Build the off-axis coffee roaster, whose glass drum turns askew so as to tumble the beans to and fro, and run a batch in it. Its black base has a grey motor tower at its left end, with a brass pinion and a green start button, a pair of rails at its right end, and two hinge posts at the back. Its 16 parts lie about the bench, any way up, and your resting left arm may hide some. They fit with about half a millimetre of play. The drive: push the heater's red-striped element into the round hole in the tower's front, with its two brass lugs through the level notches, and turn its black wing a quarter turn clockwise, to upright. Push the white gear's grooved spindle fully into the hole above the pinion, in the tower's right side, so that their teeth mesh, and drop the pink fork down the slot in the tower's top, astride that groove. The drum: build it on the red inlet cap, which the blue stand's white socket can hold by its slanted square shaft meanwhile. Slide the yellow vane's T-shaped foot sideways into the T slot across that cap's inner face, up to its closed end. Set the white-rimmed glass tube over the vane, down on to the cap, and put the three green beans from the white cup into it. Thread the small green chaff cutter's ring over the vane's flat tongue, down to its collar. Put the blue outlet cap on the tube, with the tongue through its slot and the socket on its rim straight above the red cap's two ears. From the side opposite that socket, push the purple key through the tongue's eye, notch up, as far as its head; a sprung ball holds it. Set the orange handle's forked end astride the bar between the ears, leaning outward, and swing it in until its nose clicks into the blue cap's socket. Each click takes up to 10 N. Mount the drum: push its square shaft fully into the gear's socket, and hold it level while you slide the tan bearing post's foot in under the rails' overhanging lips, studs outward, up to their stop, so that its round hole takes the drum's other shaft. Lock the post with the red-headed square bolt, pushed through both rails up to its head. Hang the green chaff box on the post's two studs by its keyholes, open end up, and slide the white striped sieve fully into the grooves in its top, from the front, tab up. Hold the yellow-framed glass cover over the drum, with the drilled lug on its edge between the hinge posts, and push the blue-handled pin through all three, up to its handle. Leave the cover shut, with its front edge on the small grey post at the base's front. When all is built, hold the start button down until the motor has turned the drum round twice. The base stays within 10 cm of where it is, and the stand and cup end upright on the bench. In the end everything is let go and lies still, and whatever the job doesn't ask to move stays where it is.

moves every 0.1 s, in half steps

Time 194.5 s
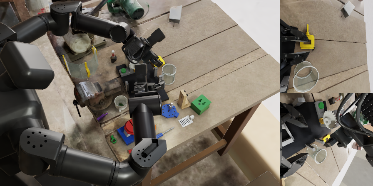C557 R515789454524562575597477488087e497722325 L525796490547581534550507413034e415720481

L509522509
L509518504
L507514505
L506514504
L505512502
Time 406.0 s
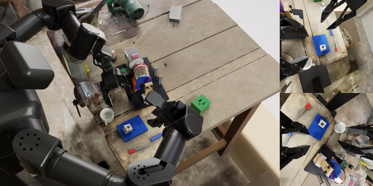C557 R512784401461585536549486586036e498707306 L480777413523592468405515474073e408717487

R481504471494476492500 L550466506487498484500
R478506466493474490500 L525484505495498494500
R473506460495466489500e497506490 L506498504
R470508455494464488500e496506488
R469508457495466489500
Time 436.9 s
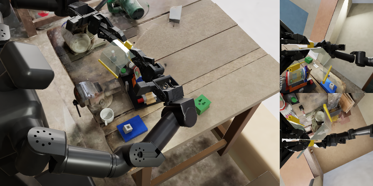C557 R490730452441496581534408521004e491735340 L484727459580518442465592480016e351708497

L500504500
L500504500
L500504500
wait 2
L487500509
L473496518
L461484533
L453476540
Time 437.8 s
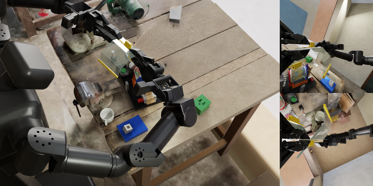C557 R490729452441496581534408521004e491735340 L479726461579518441465592481016e348707497

L471454531503496510500
L492434515505494518500
L500446500504498507500
L505474497505498513509
L510496497506496530509
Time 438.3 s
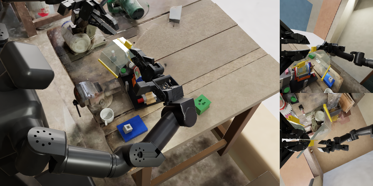C557 R490729452441496581534408521004e491735340 L476718466577533445450585482021e345702496

L511486490507498532507
L512486489507498532500
L515488490506498530500
L514486488506498530500
L514488488507498532500
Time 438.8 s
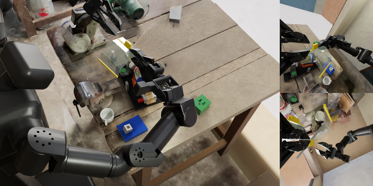C557 R490729452441496581534408521004e491735340 L478719465565558450428567484025e353702498

L516486487507498532500
L517486489506498530500
L517488489508498529500
L518490491507498532500e589490500
L517490489507498532500e593484493
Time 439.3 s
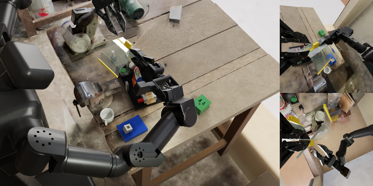C557 R490729452441496581534408521004e491735340 L481719464544579457410541485025e373699500

L518492486506498533500
L517494489506498533500
L520492490507498532500
L518494491508498534500
R498506501498514492496 L517494489508496534500
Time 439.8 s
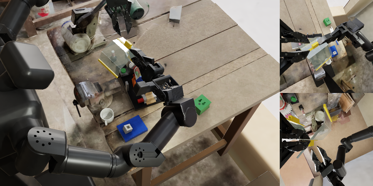C557 R490730452443497582534408521004e491735337 L484718463514592463402508483025e396691494

R494514501496528484496 L516496492508496534500e567436459
R490510489496532479496 L516504492507498532500e559432457
R484512490496530479496 L513508500509496531500
R480510492496530479496 L509504500506498517500
R481512494496530479496 L505498502504498504500
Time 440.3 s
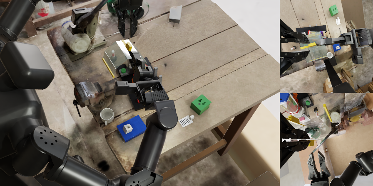C557 R490734453471510595522404517004e489739314 L486720461493595468403486481025e408678486

R479510495497528481496 Le494470492
R480510497497528481496 Le492468493
R484496499498520487496 L500496509
R486482503499508494496 L502496504
R496480506500506496496
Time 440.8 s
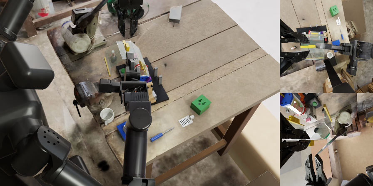C557 R488734453490515598513402516004e485740306 L487720462493595468403486480025e407674485

R499480507500506496496 Le494476492
R495480507500504496496 Le493472490
R496480506500504496496 L499496507
R496480506500504496496
R496484506
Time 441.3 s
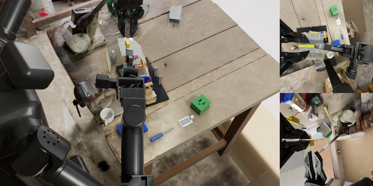C557 R488731454495516599511402517004e486740307 L486720462493595468403486480025e406671484

R497488504 Le497486495
R498494501 Le497486495
R498496501
hold
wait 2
L501516493498502501500
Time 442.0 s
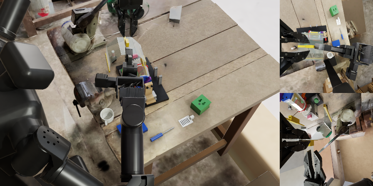C557 R487730454495516599511402516004e486740307 L487720462493595468403486480025e406669483

L500530491
L497532490
L495526494
L496524496498500501500
L496522496e496492500
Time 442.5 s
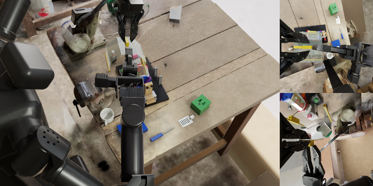C557 R487730454495516599511402516004e486740307 L487726459493594467403486481025e406671484

L496520496e496488497
L498508501
L498506496
L497512495
L497514495
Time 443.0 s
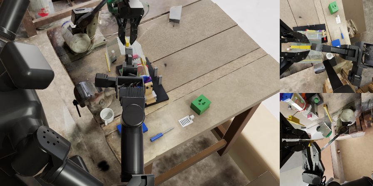C557 R487730454495516599511402516004e486740307 L486728459493594467403486481025e405670484

L497512499
L497508499498500501475
L497504499498500501475e498492496
L497504499498500501484e500492496
L500500500500500500489
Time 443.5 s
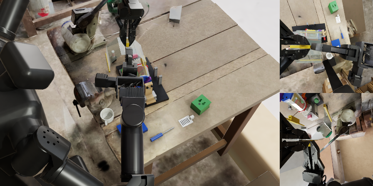C557 R487730454495516599511402517004e486740307 L486730458493594467403486481012e405669484

L500500500500500500489
L500502500500500500489
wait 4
R500498500502500499514
R500498500502500499513
R500500500500500500510
R502506499
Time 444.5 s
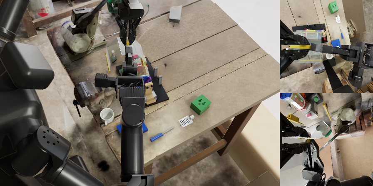C557 R487729454495514599510402515016e486740307 L486730458493594467403486481012e405669484

R502508499
R502508499
R504508498
R504508500
R504508500
R504508500
R504508500
R504508500
R504506500
R504506498
R502506499
R502504499
R500504500
R500504500
R500504500
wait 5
R500500482
R501498466
R512502444498502501500
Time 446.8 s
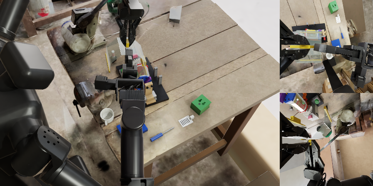C557 R488729450495516599511402516016e485739303 L486730458493594467403486481012e405669484

R518510435495504503500
R517510453496504500500
R522526473492504502500
R534546478485508505500 Le501486493
R548556476482512505500 Le500484491
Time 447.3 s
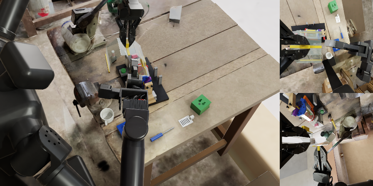C557 R494736440500524597514404524016e484735294 L486730458492594466403486482012e405668483

R532536484488506504500 L502498504
R530540485487506505500
R537550481485510505500
R547556478483512506500
R530540485488506504500
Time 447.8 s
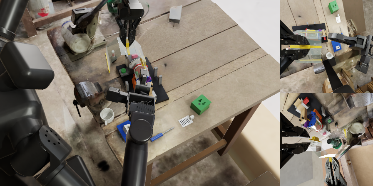C557 R503748436506536593520408535016e483734292 L486730459493594467403486481012e405667483

R530540485488506504500
R537550481485508505500
R547556478483510506500
R531536486488508504500 Le501488493
R531536486488508504500 L519510497505494497490e511486486
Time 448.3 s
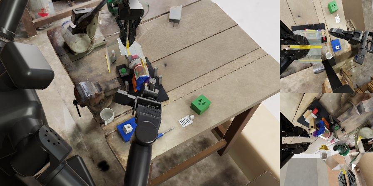C557 R511758432510547588526414543016e483734292 L486730458493594466403486482012e405666482

R537548484485508505500 L539520498515488495490
R546556479482510505500 L546526493514486493490
R529534487488506504500 L530518494509492495490
R512510496 L528522493508492498490
L536528495511488495490
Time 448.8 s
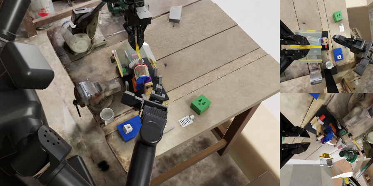C557 R519767429513556582531419550016e484734294 L497735458502597477405495469012e410665477

L532528493509490495490
L523522493508494498490
L515514495504496500490
L509516495502498499490
L506520499
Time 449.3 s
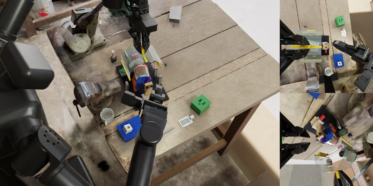C557 R519767429513556582531419550016e484734294 L502740457506598482407499464012e414665474

L503520496500498500490
L503518496
L503518496503498501490
L504518498
L501516497e504514504
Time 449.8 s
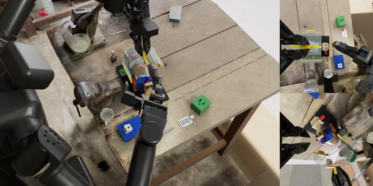C557 R519767429513556582531419550016e484734294 L503743457507598484407500463012e416667474

L500512500e502512508
L496508497
L497504499
hold
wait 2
L498518505494500496490
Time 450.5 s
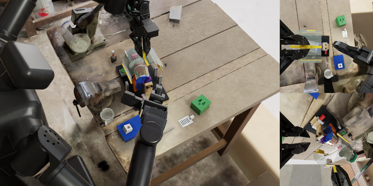C557 R519767429513556582531419550016e484734294 L503744456507598483407500463012e415669475

L496532511488500495490
L489544514485498496490
L490546512485498496490
L491542509489500496490
L494536505492500497490
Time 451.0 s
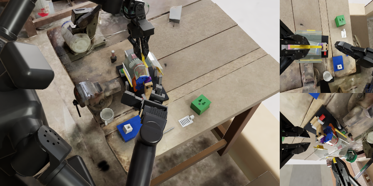C557 R519767429513556582531419550016e484734294 L502754459512596473407500462012e412675482

L496528502
L498522501
L497516499
L497514499
L498510501
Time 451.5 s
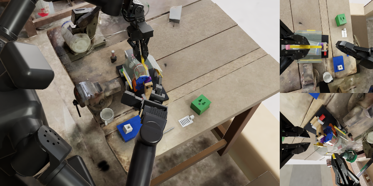C557 R519767429513556582531419550016e484734294 L502758460512595472407500462012e411677483

L497506504
L498504501503500501490
L498504501504500503490
L502502495508500503490
L504500491511500504490
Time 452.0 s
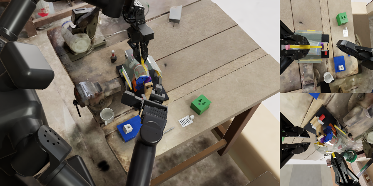C557 R519767429513556582531419550016e484734294 L502759459510596474407500462012e412677482

L506502490513500504490
L506504490513502504490
L506504490511502504490e520500483
L504504491509500504490e517502485
L503504492
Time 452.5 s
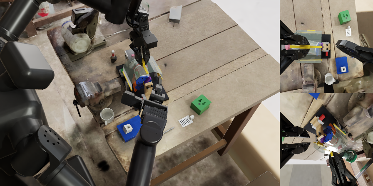C557 R519767429513556582531419550016e484734294 L503759457507598483407500462012e417676478

L500504496
hold
hold
L500504500
L500506500
L502506499
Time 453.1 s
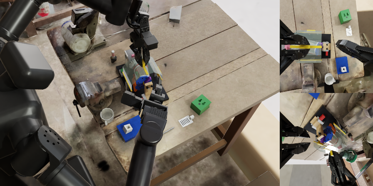C557 R519767429513556582531419550016e484734294 L503760457506599484407499462012e418676477

L502508499
L502508499
L500508500
L500506500
hold
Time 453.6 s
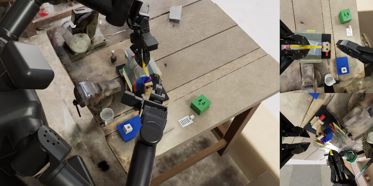C557 R519767429513556582531419550016e484734294 L503762457506599484407500462012e418677477

hold
hold
hold
R497506490510504511521
R495510480521508523521
R499520467521512528515
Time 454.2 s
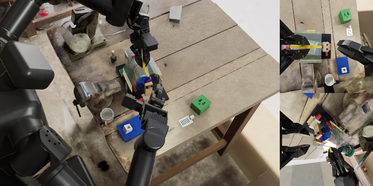C557 R517767427510548587542419541033e482734290 L503762457506599484407500462012e418677477

R499520467521512528505
R497520468522512527500
R497520468521512528500
R497522468519512529500
R497520468521512528500
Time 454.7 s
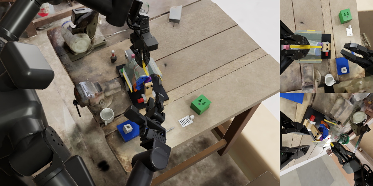C557 R516770421509531595565426518036e476735283 L503762457506599484407500462012e418677477

R497522468519516529500
R497522468514518529500
R494520470510518529500
R492518471510520529500
R492516471508522529500
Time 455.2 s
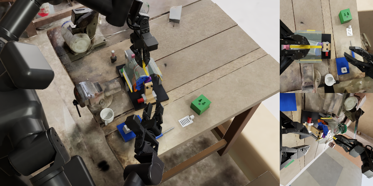C557 R516773414519522596583445496036e470735277 L503762457506599484407500462012e418677477

R491518469506522530500
R492516471507522528500e477494476
R490518471507522528500e476496479
R490518471504522529500
R491518469501524529500
